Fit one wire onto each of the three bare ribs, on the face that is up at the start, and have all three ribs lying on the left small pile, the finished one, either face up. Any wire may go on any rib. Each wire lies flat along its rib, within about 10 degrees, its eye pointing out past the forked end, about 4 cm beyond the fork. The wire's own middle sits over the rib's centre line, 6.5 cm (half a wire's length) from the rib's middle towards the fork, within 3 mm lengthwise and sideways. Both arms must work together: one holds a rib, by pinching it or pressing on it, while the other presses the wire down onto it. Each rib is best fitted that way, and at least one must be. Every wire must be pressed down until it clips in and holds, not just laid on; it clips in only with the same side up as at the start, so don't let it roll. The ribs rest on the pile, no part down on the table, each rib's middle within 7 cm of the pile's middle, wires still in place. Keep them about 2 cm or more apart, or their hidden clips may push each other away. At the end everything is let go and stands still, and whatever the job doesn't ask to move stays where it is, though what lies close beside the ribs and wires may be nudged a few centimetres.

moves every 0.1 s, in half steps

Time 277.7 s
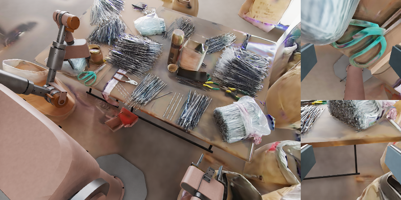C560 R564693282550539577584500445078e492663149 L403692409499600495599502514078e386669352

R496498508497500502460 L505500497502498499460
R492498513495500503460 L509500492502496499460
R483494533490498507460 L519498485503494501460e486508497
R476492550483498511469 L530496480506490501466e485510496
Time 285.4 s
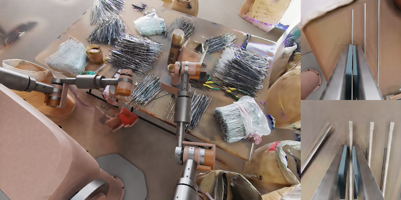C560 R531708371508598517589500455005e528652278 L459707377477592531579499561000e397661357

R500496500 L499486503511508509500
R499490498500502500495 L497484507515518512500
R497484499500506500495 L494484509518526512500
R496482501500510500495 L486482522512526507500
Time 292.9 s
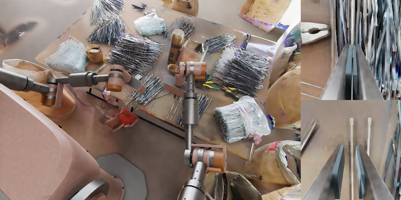C560 R535705368508598516588500453012e536651276 L484704380522593530581500441004e390664359

L498500501500500500508
L497486499
L500472500
L494468499500486500500
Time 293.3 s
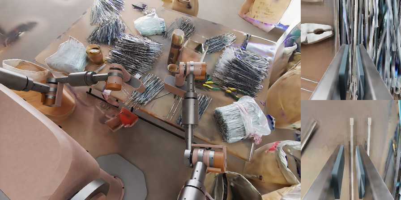C560 R535705368508598516588500453012e536651276 L483701380521593530582500443007e391664359

L489466502500472500500
L479474502500458500500
L471482503500446500500
L466490499500444500500e522494483
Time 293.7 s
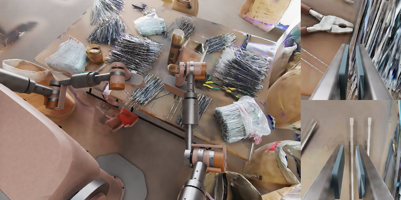C560 R535705368508598516588500453012e536651276 L478696381510593536596499474007e396663354

L466494499500444500500e519492489
L464500500501444502500
L466500499501444502500
L465502497500442500500
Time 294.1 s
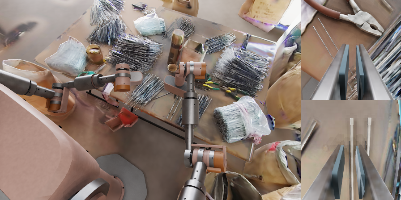C560 R535705368508598516588500453012e536651276 L470696381494593537599499517007e400662351

L465506497500442500500e511486509
L465510497498444501500e508484519
L466510499498446501500
L474518501500460500500
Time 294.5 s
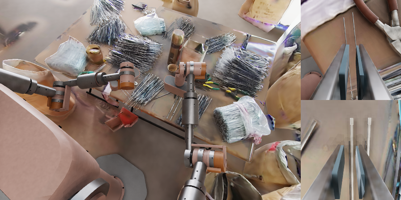C560 R535705368508598516588500453012e536651276 L463699381480593531584499555007e402660352

L483524499498474501500
L492528498500488500500e492496520
L497530499e488496525
L498522501
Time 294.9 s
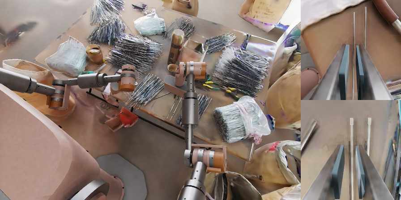C560 R535705368508598516588500453012e536651276 L461704380477593529579500562007e400660354

L501514502
L501506502
Le499494510
Le499494510
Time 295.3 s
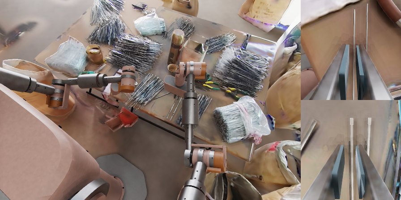C560 R535705368508598516588500453012e536651276 L461706380477593529579500562007e400660354

hold
hold
hold
R500502500500498500500 L500500500
L498502501500502500500
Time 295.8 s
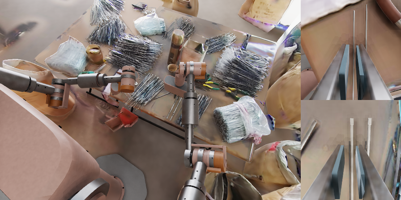C560 R535705368508598516589500454012e536651276 L461706380477593529579500562007e400660355

R502512499 L498506501
R500522500 L500510500
R500518500 L500510500e497494514
R500512500 L500510500e497492517
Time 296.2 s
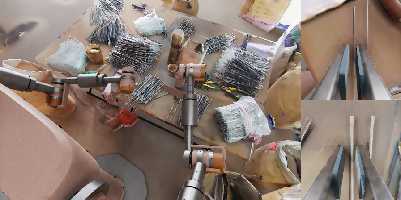C560 R535708368508598516589500454012e536652275 L461707380477593529579500561007e399660356

R500506500 L499504503
hold
hold
hold
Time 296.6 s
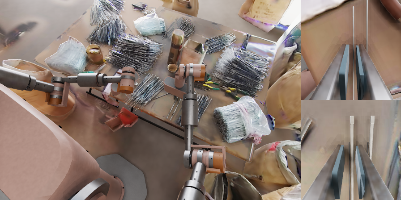C560 R535708368508598516589500454012e536652275 L461707380477593529579500561007e399659357

R500502500500498500488 L499502503500500500493
R500502500500498500488 L501500502500500500493
R497510495498498501495
R499502498500498500495
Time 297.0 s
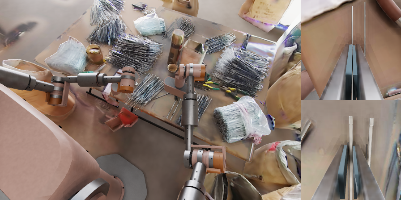C560 R536708368509598517589500454005e536652275 L461707381478593530579500561000e399659357

R499502498500498500495
R499500498 L498494501505504504500
R499496498 L498488501511508509500
R497490499500502500495 L497484507515518512500
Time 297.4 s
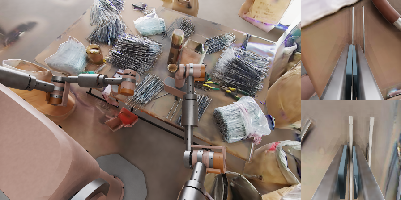C560 R535708368508598516589500455005e536652275 L461707381476590535582500557000e399659358

R496484501500504500495 L495482511517526511500
R493482500500510500495 L487482523514526507500
R491482501500514500495 L477484534508524504500e464516514
R488486503500516500495 L485470524497528499500e463518513
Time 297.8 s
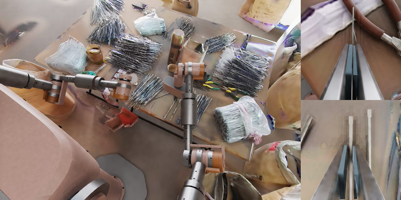C560 R534706367509598515585500447005e535652276 L458703385480586546592501539000e396659361

R486488504500518500495 L496458508489532495500
R485492503500516500495 L517456486487544494500
R485494503500518500495 L532458472487554494500
R484498501500518500495 L549472451489558498500e502506492
